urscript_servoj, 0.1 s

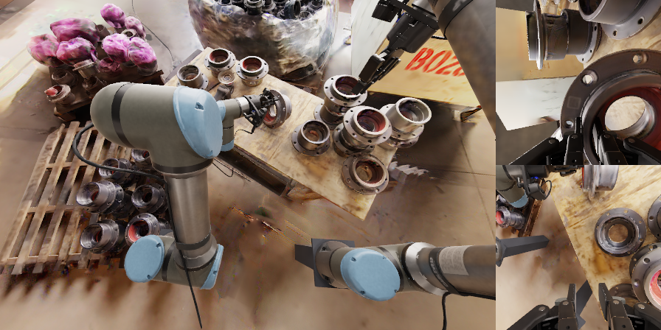R joints -82 -96 -77 -110 110 -30, 475 -276 379, -23 31 -92, 54 -75 -39, 30. L joints -94 -129 -113 30 47 113, 643 -62 145, 55 -74 -39, -24 31 -92, 15. Camera 71 7 762, 38 5 -92, 6 -100 -3
servoj([-1.4289, -1.6705, -1.3456, -1.9223, 1.9243, -0.5262]) # right
rq_move(167) # right
servoj([-1.6485, -2.2466, -1.9698, 0.5320, 0.8208, 1.9658]) # left
rq_move(211) # left

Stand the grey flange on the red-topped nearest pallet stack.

servoj([-1.4342, -1.6586, -1.3518, -1.9341, 1.9230, -0.5303]) # right
servoj([-1.6463, -2.2445, -1.9705, 0.5248, 0.8117, 1.9741]) # left
rq_move(255) # left
